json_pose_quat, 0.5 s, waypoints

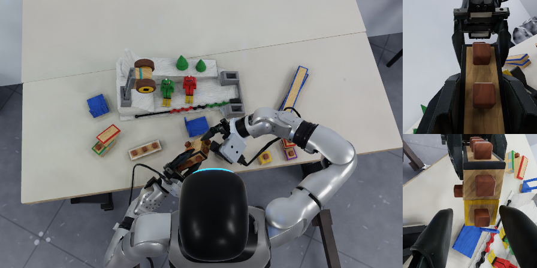R 224 4 129, -16 75 -64, 51 62 60, 43. L 195 43 121, 59 -75 28, -50 -62 -60, 31. Camera -32 36 1013, 31 -1 -95, -4 -100 0
{"right": {"position": [0.224, 0.004, 0.129], "rotation": [0.184, -0.209, -0.880, -0.385], "gripper": 0.043}, "left": {"position": [0.195, 0.043, 0.121], "rotation": [0.089, 0.419, -0.426, 0.797], "gripper": 0.031}}

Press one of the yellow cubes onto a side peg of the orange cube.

{"right": {"position": [0.223, 0.006, 0.130], "rotation": [0.188, -0.206, -0.877, -0.391], "gripper": 0.045}, "left": {"position": [0.191, 0.039, 0.126], "rotation": [0.098, 0.405, -0.429, 0.801], "gripper": 0.018}}
